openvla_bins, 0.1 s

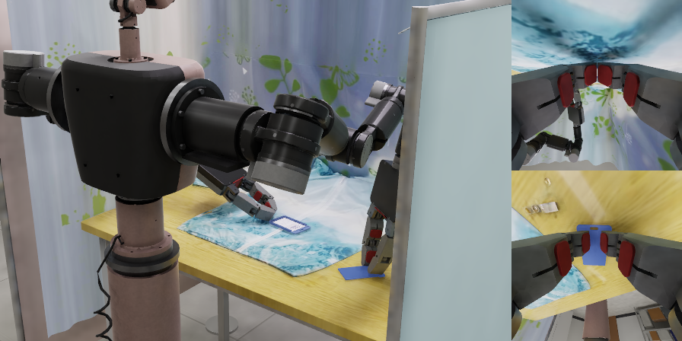R 287 241 1568, -21 93 29, 21 33 -92, 26. L 53 133 1862, 76 60 -23, 47 -28 84, 3. Camera 752, 0 -95 -33

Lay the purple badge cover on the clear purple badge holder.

128 129 126 128 121 124 63 128 128 128 128 128 128 7
